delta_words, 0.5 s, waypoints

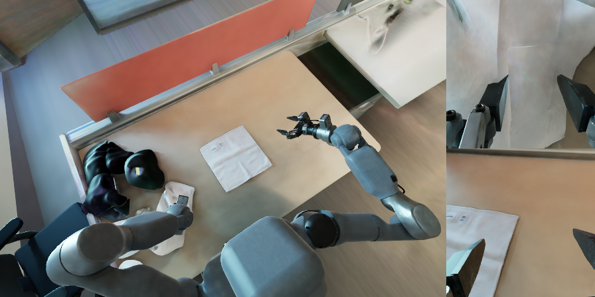R 291 931 529, -64 57 52, 63 0 78, 88. L -220 1112 91, -20 98 4, 97 21 -16, 50. Camera 1155, 0 92 39, 100 0 0

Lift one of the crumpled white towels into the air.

L right 1 down 4 near 2 tipaway 0 close 42
